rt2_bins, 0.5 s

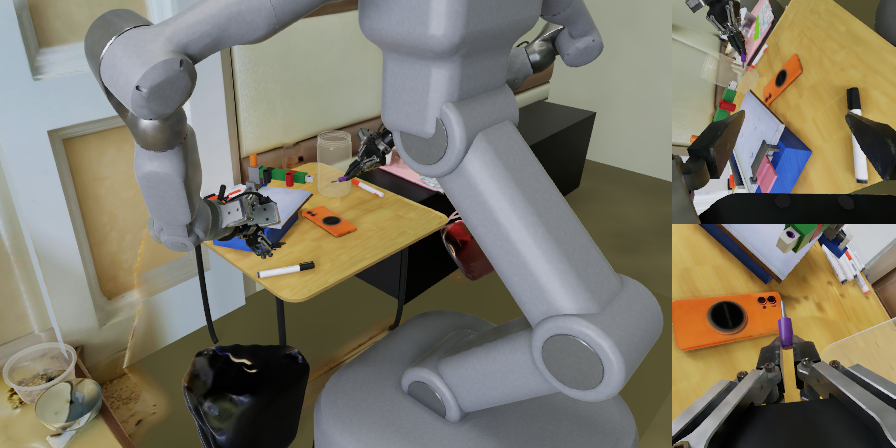R 389 -164 110, 52 46 -72, 85 -31 41, 12. L 268 175 140, 21 -88 -43, -57 24 -78, 88. Camera -568 827 713, 62 -62 -48, -70 -71 0

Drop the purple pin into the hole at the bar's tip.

0 135 142 154 81 97 178 255 128 128 128 128 128 128 0
